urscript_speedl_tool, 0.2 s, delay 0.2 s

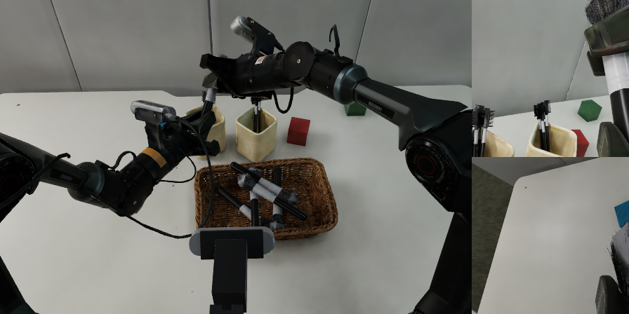R -41 531 654, -68 55 48, 71 67 24, 17. L -58 571 601, 57 2 82, 80 -26 -55, 17. Camera 834, 0 75 66, 100 0 0

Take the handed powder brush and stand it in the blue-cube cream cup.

speedl(in_tool([-0.003, -0.005, 0.003, 0.01, -0.01, -0.01]), a=5) # right
rq_move(255) # right
speedl(in_tool([0.000, 0.002, 0.000, 0.00, 0.00, 0.00]), a=5) # left
rq_move(156) # left
